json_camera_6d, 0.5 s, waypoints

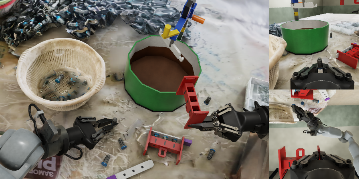R 134 83 760, -98 3 -19, 13 83 -54, 5. L -58 96 917, 70 -18 69, 57 72 -40, 14. Camera 851, 14 -56 -82
{"right": {"position": [0.134, 0.083, 0.760], "rotation": [-0.145, 0.558, 0.817, 0.131, 0.829, -0.543], "gripper": 0.005}, "left": {"position": [-0.058, 0.096, 0.917], "rotation": [0.423, -0.671, -0.609, 0.569, 0.720, -0.397], "gripper": 0.014}}

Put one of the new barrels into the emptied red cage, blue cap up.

{"right": {"position": [0.133, 0.083, 0.760], "rotation": [-0.145, 0.558, 0.817, 0.130, 0.829, -0.544], "gripper": 0.000}, "left": {"position": [-0.058, 0.092, 0.914], "rotation": [0.594, -0.385, -0.706, 0.394, 0.905, -0.162], "gripper": 0.000}}
